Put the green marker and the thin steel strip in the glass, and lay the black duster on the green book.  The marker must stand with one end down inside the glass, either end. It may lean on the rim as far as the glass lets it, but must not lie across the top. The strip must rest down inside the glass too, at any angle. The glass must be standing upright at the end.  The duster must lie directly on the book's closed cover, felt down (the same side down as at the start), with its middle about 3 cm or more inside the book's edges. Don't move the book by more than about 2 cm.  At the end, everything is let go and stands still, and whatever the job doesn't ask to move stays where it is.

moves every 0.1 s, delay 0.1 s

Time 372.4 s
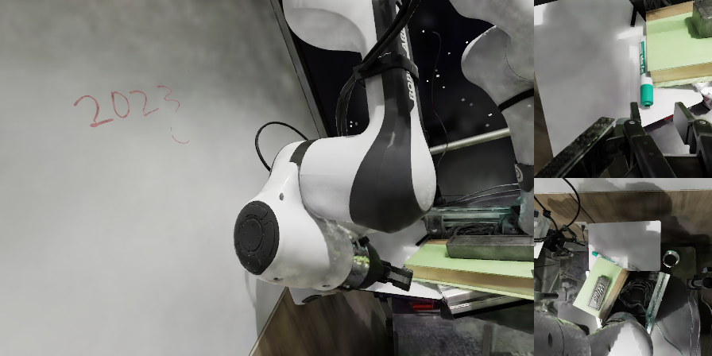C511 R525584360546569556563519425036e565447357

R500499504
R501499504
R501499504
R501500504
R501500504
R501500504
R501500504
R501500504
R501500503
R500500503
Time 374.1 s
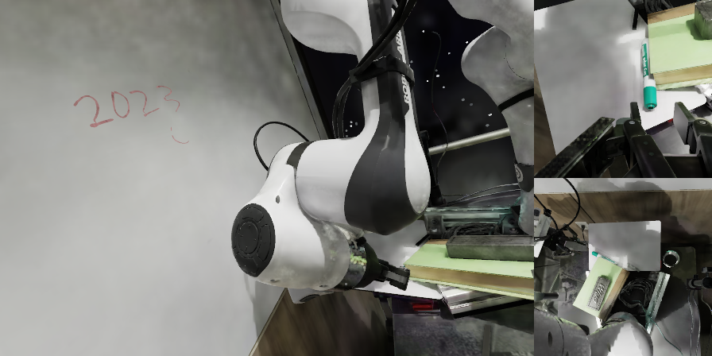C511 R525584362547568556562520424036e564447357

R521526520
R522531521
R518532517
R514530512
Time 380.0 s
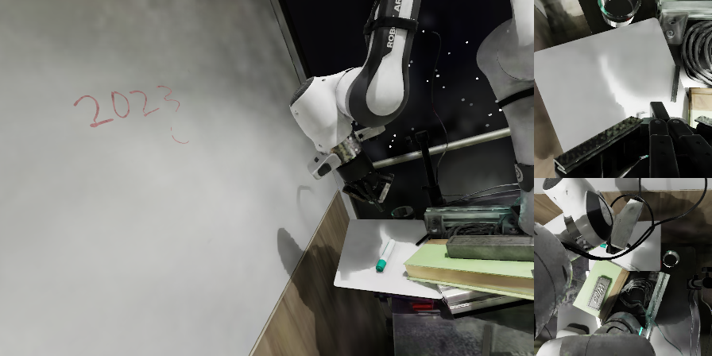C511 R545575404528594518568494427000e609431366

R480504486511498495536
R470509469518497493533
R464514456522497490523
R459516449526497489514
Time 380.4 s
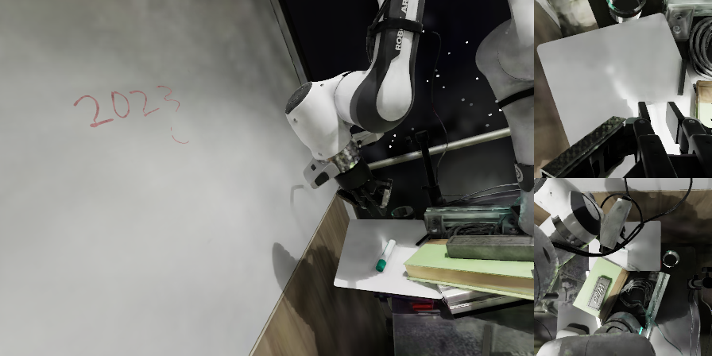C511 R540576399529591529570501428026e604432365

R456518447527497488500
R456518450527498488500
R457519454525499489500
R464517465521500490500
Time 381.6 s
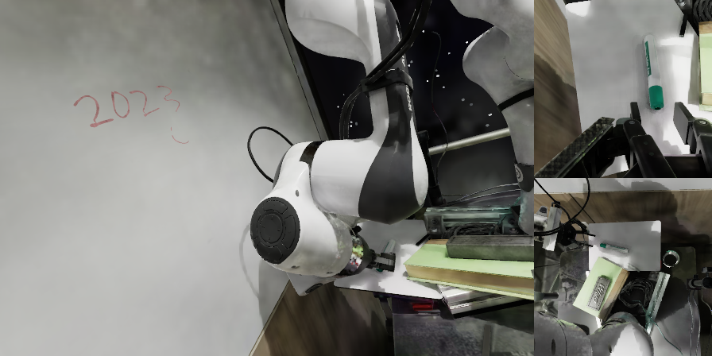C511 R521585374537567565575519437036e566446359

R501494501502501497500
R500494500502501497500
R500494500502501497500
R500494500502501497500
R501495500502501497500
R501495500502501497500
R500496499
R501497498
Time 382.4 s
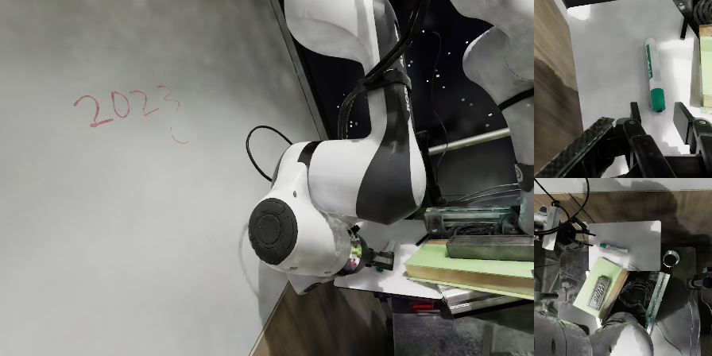C511 R521584375538566565575520437036e565446359

R501497498
R501497498
R501497498
R501497498
R500498498
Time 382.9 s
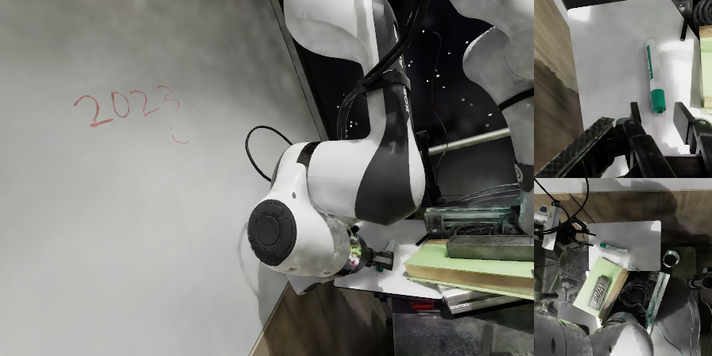C511 R521584375538565565575520437036e565446359

R500499497
R501499498
R501499498
R502499498
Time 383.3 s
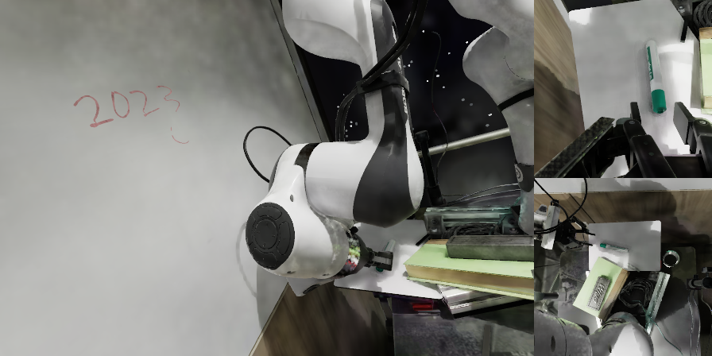C511 R521584375539564566575520437036e565447359

R502499498
R502499498
R502499498
R502499498
R501499498
R501500498
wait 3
R508506505499499500500
R514513510
R520520515499498501500
R523525520498497502500
R518528521499497503500
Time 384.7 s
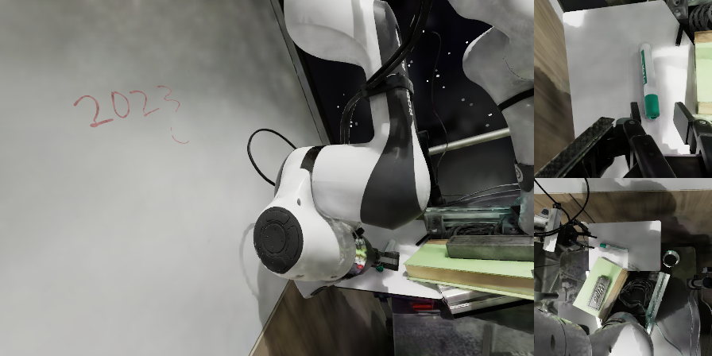C511 R525586376540563566576518437036e564447359

R513527520499498504500
R507524516499499504500
R503520512499499504500
R501515509499499504500
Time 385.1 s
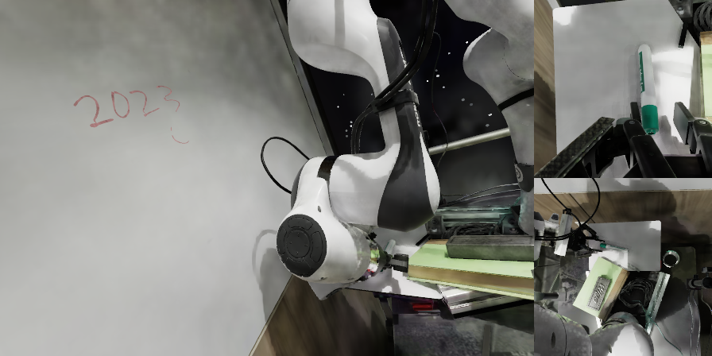C511 R529592380540563566576517438036e563448361

R500510507499499504500
R499507506499499504500
R499506505499499504500
R499506505499499504500
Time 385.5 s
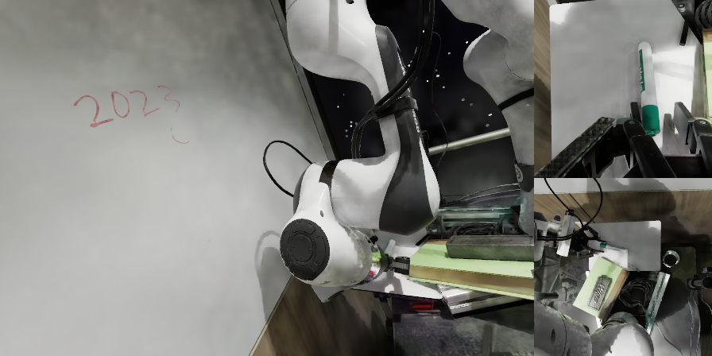C511 R529593381540563566576517438036e561449361

R499506505499499504500
R499506505499499504500
R500505505499499503500
R502503504
R502500502
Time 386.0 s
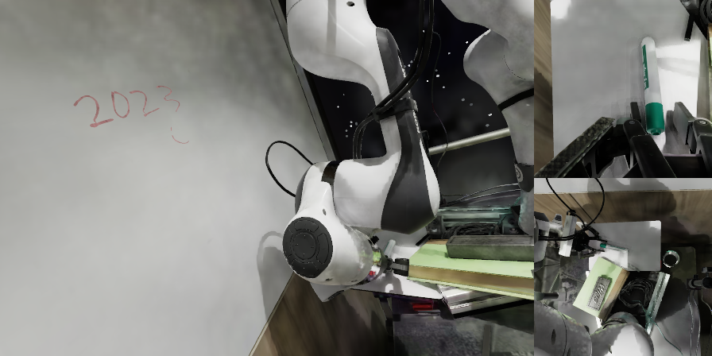C511 R528595382538565566576518438036e561449361

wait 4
R500498501
R500498501
R500498501
R500497501
R500497501
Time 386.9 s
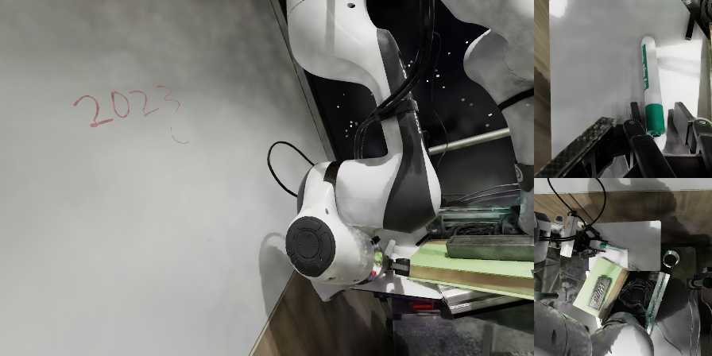C511 R529595382537565566576519438036e561449362

R500497500500500501464
R500498500500500500464
R500498500500500500467
R500498500500500500478
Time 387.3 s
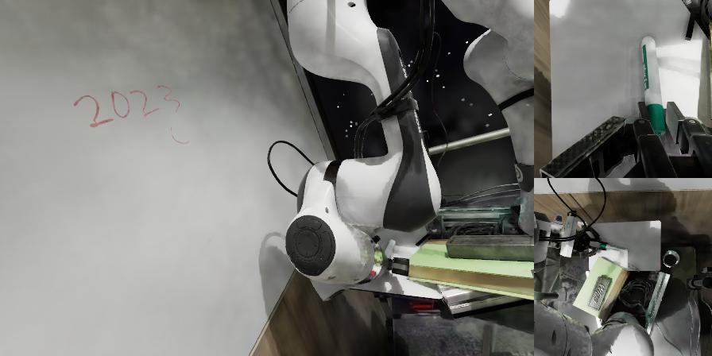C511 R529595382537565566576519438019e562449362

R500498500500500500484
R500498500500500500484
R500498500500500500484
hold
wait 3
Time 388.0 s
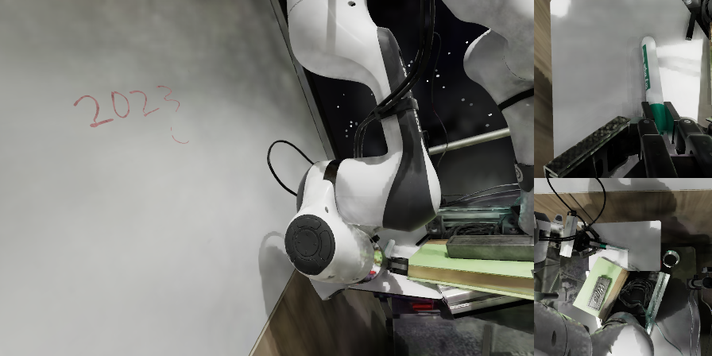C511 R528595382537566566576519438016e562449362

R505487501
R509475502
R514464507497500501490
R519456511493499501490
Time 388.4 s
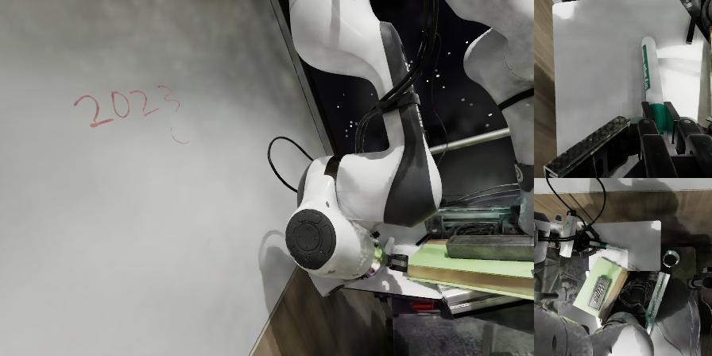C511 R529593383536566566576520438016e565446362

R527458524484498503490
R532463535475497505490
R537470547467496508490
R540474554462496510490
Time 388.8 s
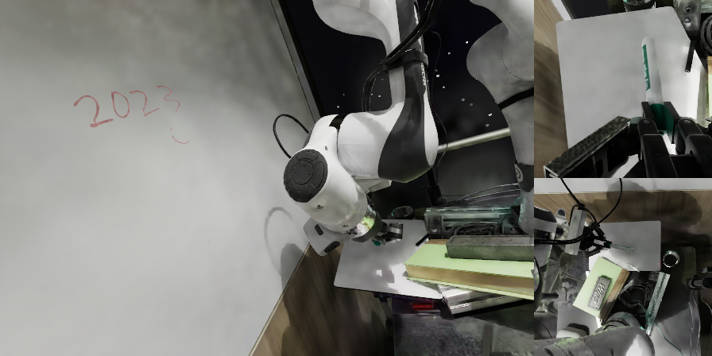C511 R533584388534573559576516437016e579438364

R540477555460495512490
R537478553460494514490
R534480551461494515490
R531481550460493515490
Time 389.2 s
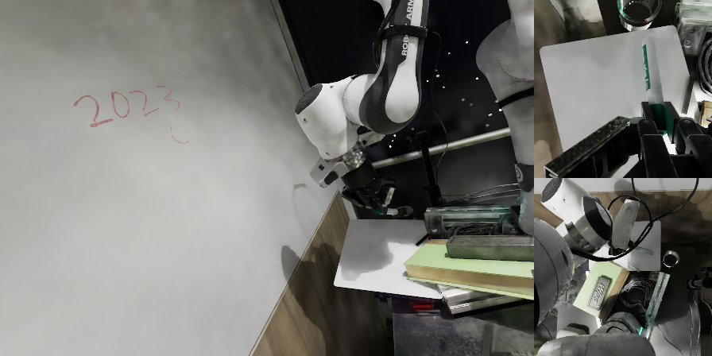C511 R546577408524594522577495436016e608431367

R527483549462493514490
R525485550463493513490
R519486544470494509490
R512488538477494506490
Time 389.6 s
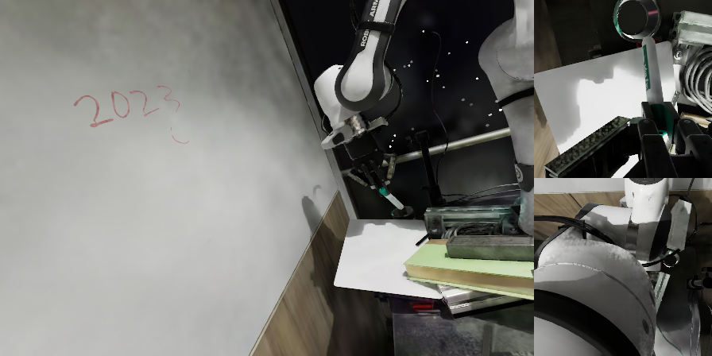C511 R556573420509599487580485443016e619432371

R503494525487495502490
R498498514492495499490
R496501508495496498490
R496500505496497498490
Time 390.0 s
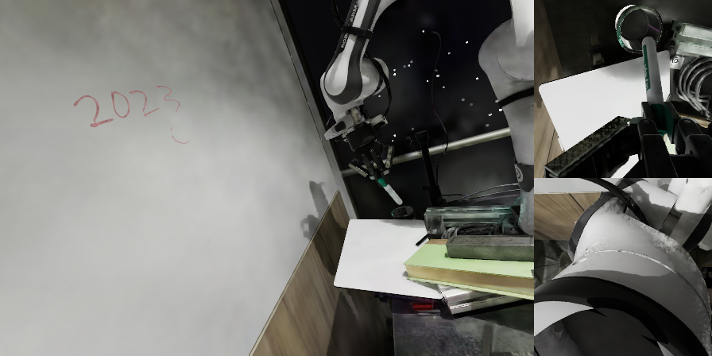C511 R559571427505597474583482447016e618432374

R496499505497498498490
R496498505497498498490
R495497505497498498490
R495497505497498498490
R495497505497498499490
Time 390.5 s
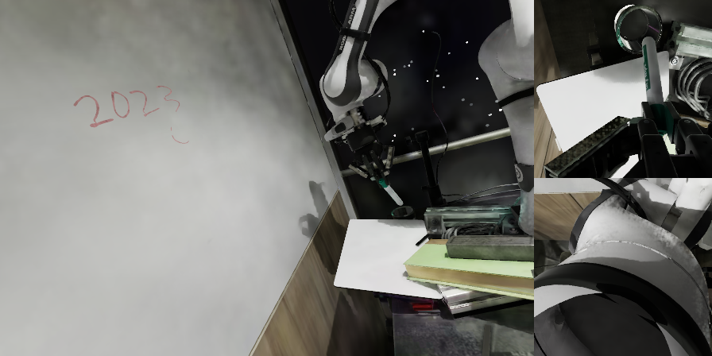C511 R559571427505596474583481448016e616432375

R496498506497498499490
R496498505497498499490
R496498505498498498490
R496498506498498498490
R496498506498498498490
R496498506498498498490
R496498506498498498490
R496498506498498498490
R496498505498498499490
R497500504
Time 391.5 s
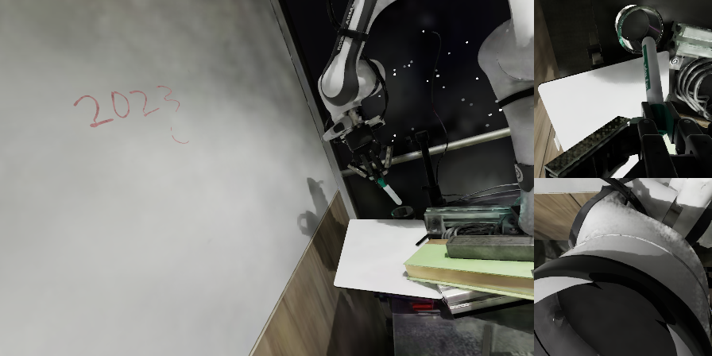C511 R558570427506596473583480449016e615432375

R499500502
hold
hold
hold
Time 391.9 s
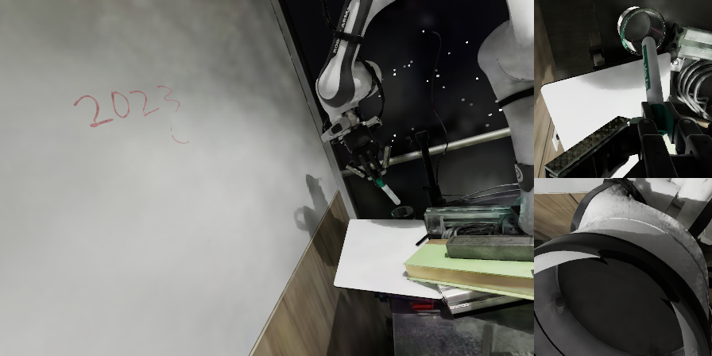C511 R558571429507596473584479450016e613432376

hold
R500512500
R501525502
R503537504
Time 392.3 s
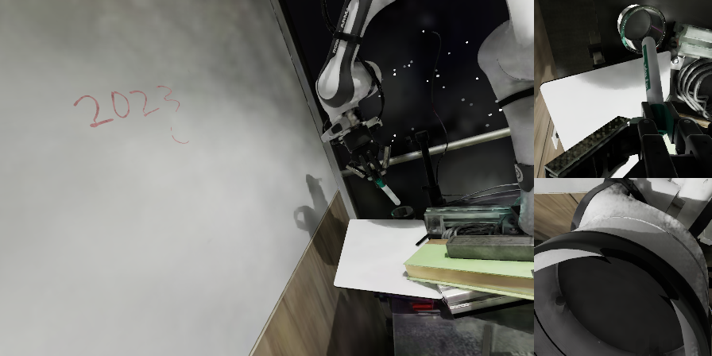C511 R557571428507596471584479450016e612432376

R504546507
R508545508
R511541510
R509528509
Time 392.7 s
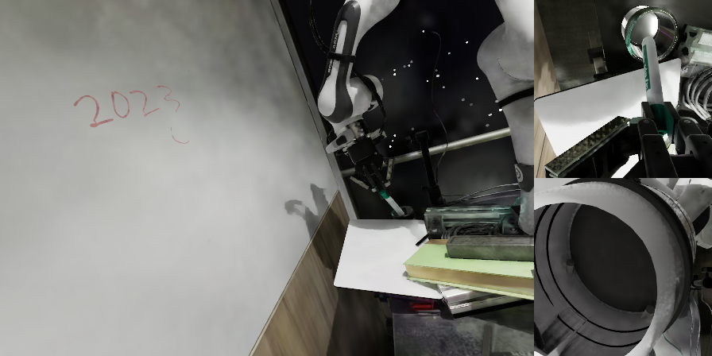C511 R558581428506595470584478450016e602433380

R506517508
R502508507
R500503506
R500501505
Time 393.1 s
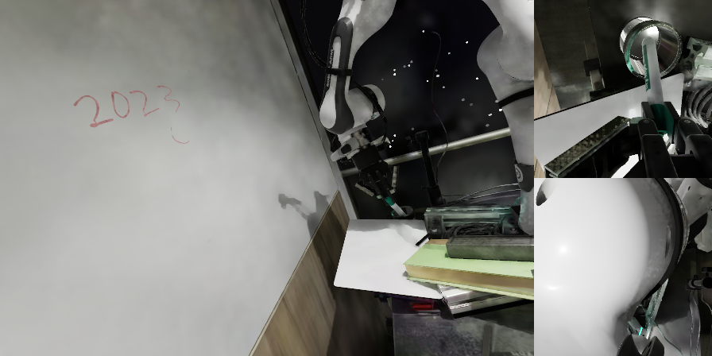C511 R560586429508595470584477451016e596435382

R500502504
R501502503
R501502503
R501502503
R501502503
R501502503
R501502502
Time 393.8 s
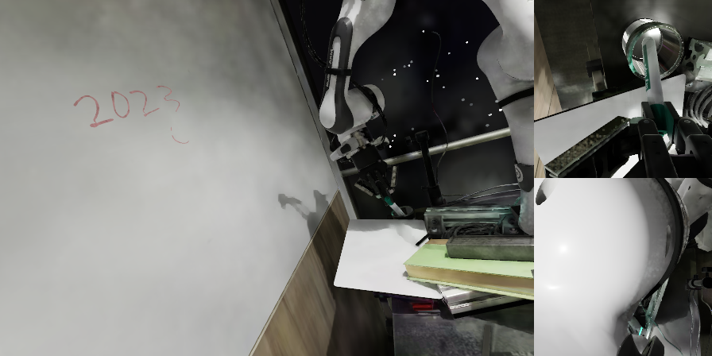C511 R560586430508595471584478450016e596435382

R501502500
R502502498
R502502497
R502502497
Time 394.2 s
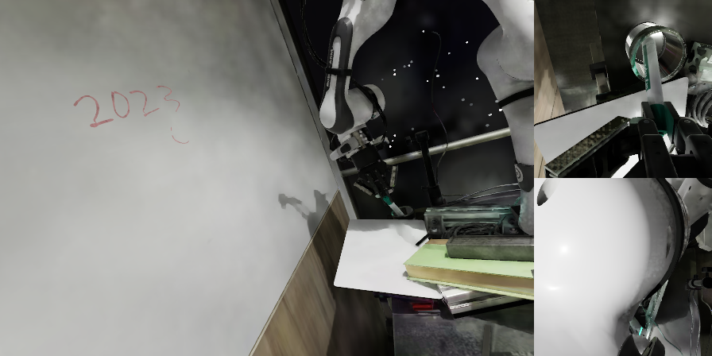C511 R559586431507596472584479450016e596435382

R502502497500500500526
R502501497500500500526
R501501498500500500526
R501501498500500500516
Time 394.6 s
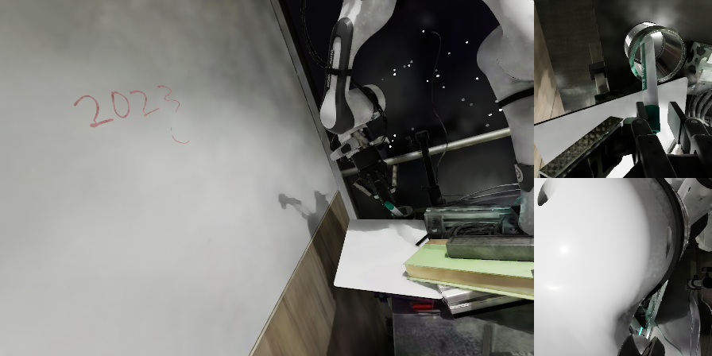C511 R560587431507596472584479450030e596435382

R501501498500500500507
R501501498
R501501498
hold
hold
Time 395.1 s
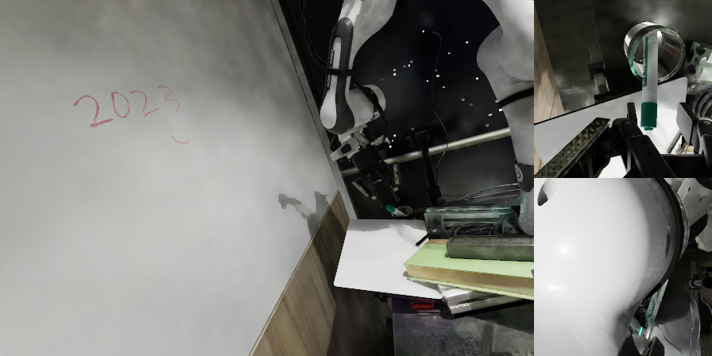C511 R560587430507596472584479450041e596435382

hold
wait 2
R499486503
R499472506
R498460502504502498500
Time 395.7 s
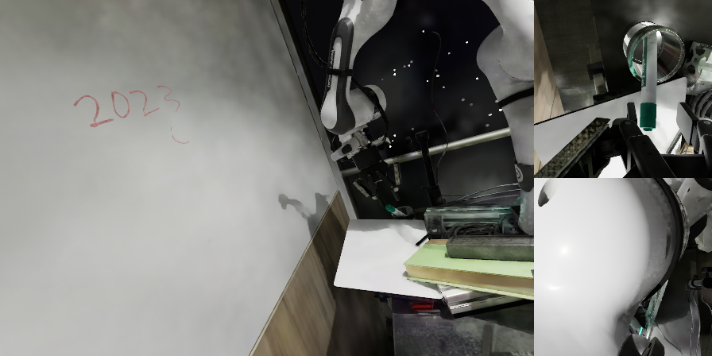C511 R560587431507596472584479450041e597435382

R497451496508505496500
R495464476516511492500
R494481457524515489500
R495499442530517487479
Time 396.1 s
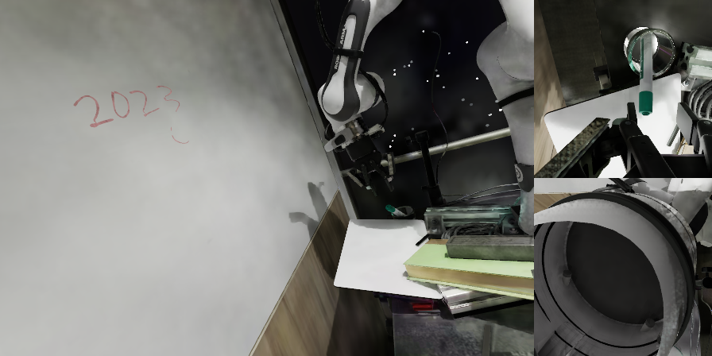C511 R559578431511598481581480445041e607433378

R495510438535518486479
R497515439537519486483
R497517442539520486493
R497517449538520487500e460501485
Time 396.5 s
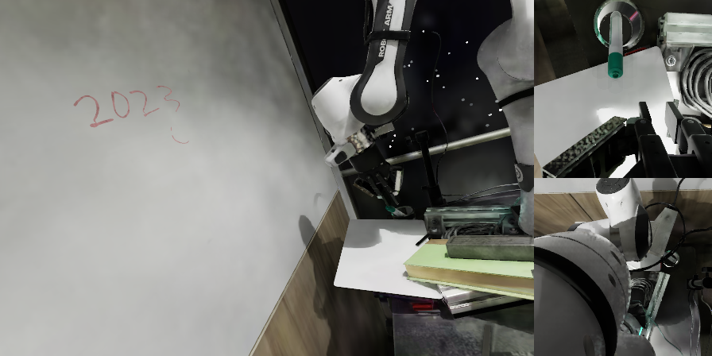C511 R556580412524597506570487430020e612431370

R496516455537519487500e447504491
R497517466529515489500e445505497
R496517477522510491500
R494516491514506494500
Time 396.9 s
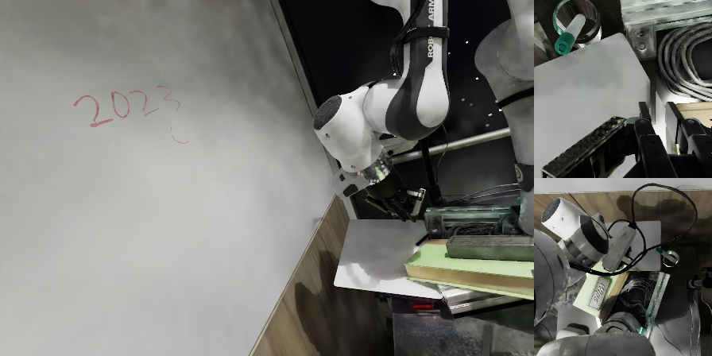C511 R557585396536589528558502419021e604432366

R493515499510505496500
R493510504507503497500
R493505506506502498500
R493501507506501499500
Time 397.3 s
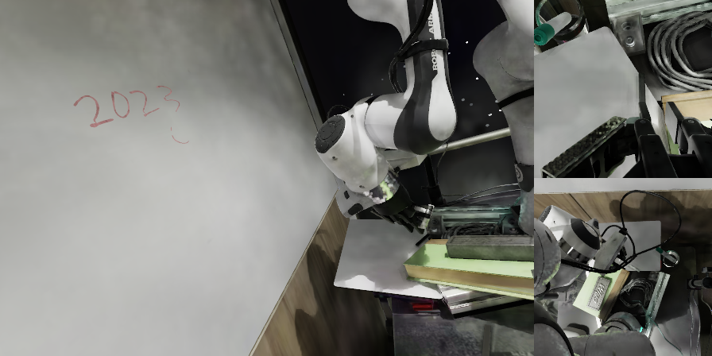C511 R557590393540586531555505417021e594433367

R493498507506501499500
R494497507506501500500
R494497506506501500500
R494497506506501500500
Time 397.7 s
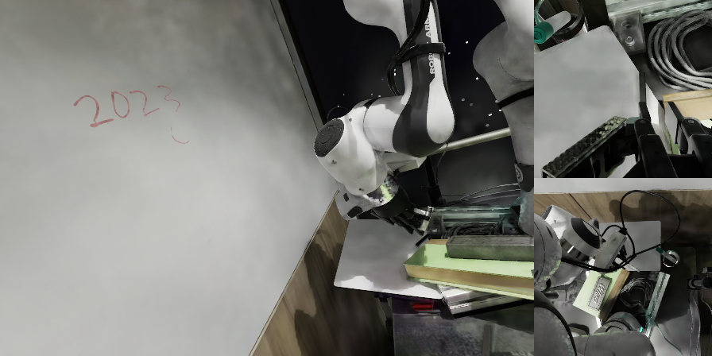C511 R557591393540586532555505417021e593434368

R494497506505500499500
R494497507505500499500
R494497507505500499500
R494497507505500499500
R495497507505500499500
R495497507505500499500
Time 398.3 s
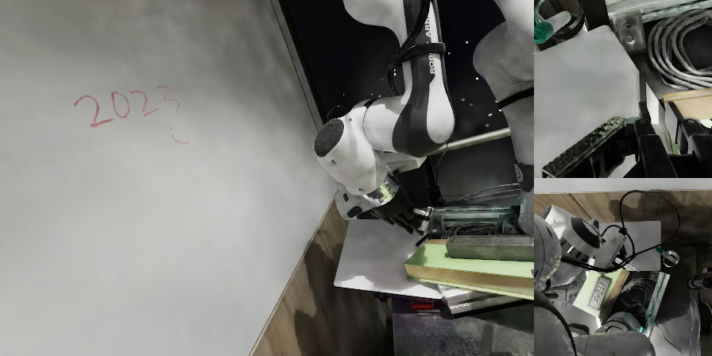C511 R556591393540586532555505417021e593434368

R496497506505501499500
R497497506505501499500
R498497506504501499500
R498497506504501499500
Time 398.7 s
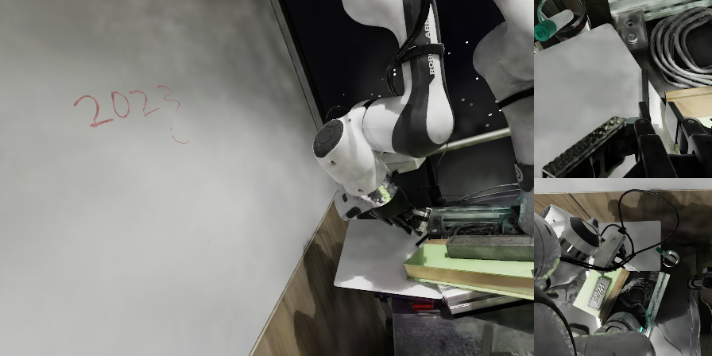C511 R555591393540586532555506417021e592434368

R499497506504501499500
R499497506504501499500
R499497506504501499500
R499497506504501499500
R499497506504501499500
R498497505504500499500
R498498504
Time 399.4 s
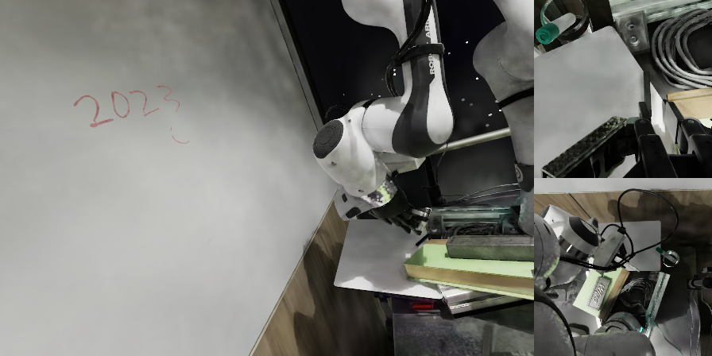C511 R555590394540585534555508417021e592434368

R499499502
hold
hold
R500500502
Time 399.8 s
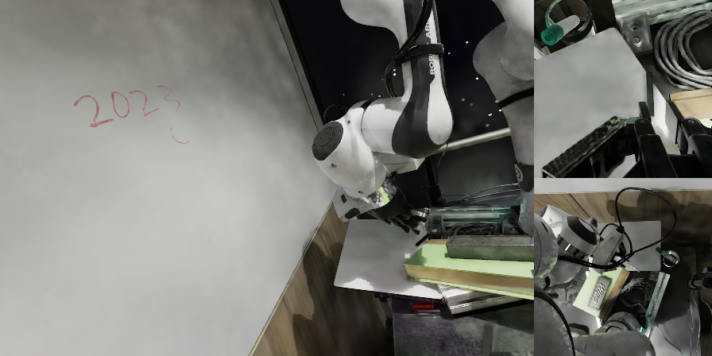C511 R555590394540584536555509417021e591434368

R500500502
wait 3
R505509504
R508517506
R509522506
R508525503
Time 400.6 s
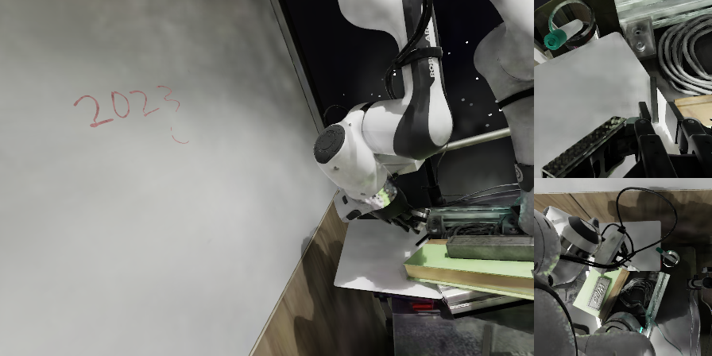C511 R556591396541583538555510417021e590434369

R505524501
R503522500497500502500
R500518500497500502500
R499515500497500502500
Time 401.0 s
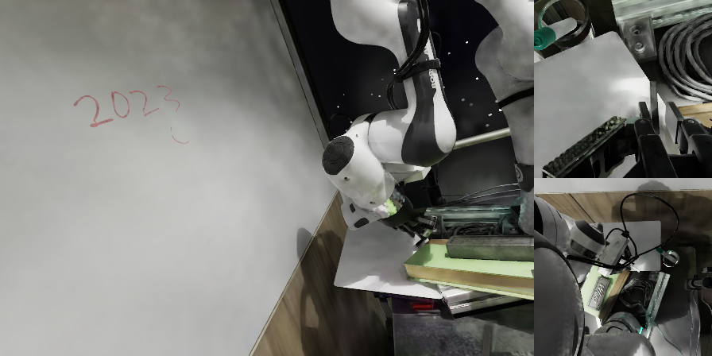C511 R558596397542583538556510418021e584436371

R498511499498501502500
R498508499498501502500
R498505499498501502500
R498504498498500502500
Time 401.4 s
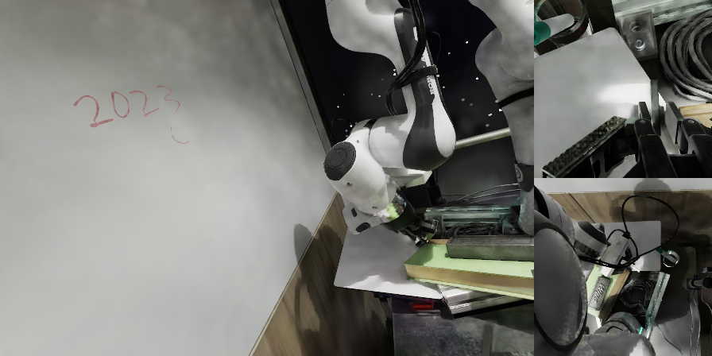C511 R559599397542582538556509418021e581438372

R498504498498500503500
R498503498498500503500
R499503498498501503500
R499503498497501502500
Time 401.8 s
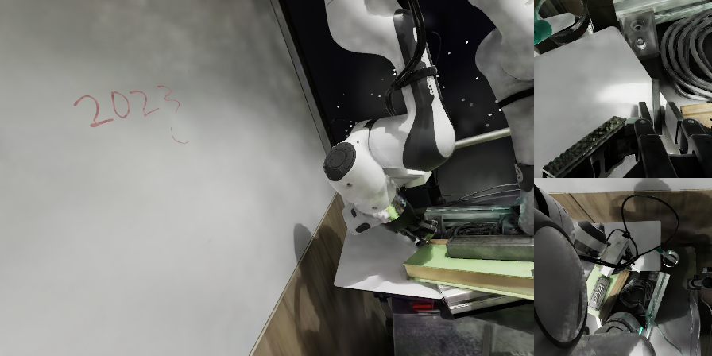C511 R558599398542582538556510418021e581438372

R499503498497501502500
R499503498497500502500
R499503498497500502500
R499503498497500502500
R499503498497500502500
R499504497497500502500
R501503497
R502502497
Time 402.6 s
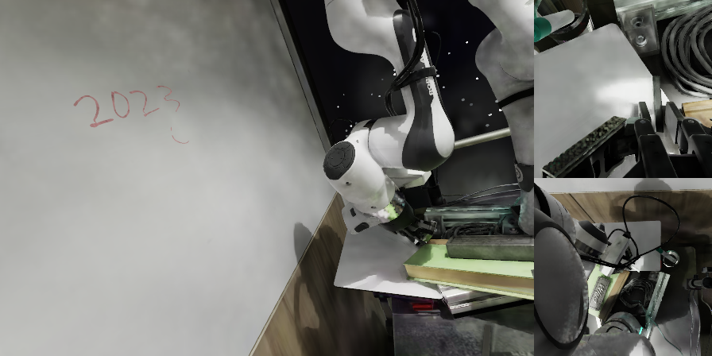C511 R558600398541583537555510417021e581438373

R502502497
R502501497
R502501497
R502501497
R502501497
R502501497
R502501497
R502501497
R502501497
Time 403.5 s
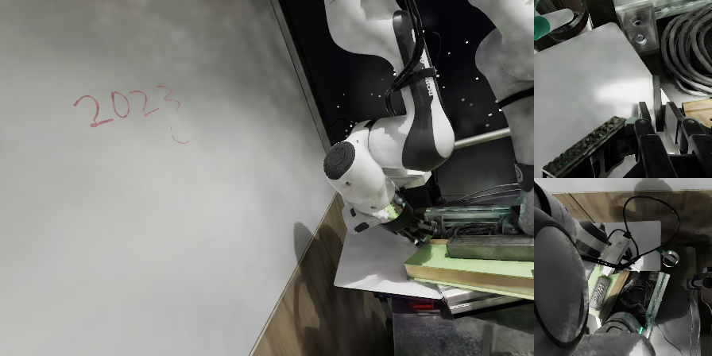C511 R558600397541584537555510417021e580438373

R502501497
R502501497
R502501497
R502501497
R502501497
R502501497499500500479
R502501497499500500479
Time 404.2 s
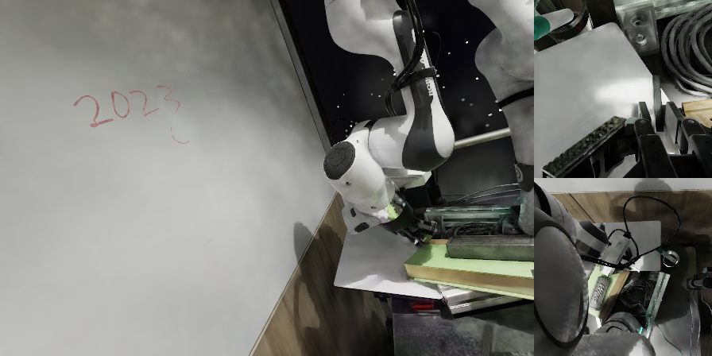C511 R558600398541584537555510417019e580438373

R503502497499499500483
R503501498499499500492
R503501498499499500493
R502501498499500500493
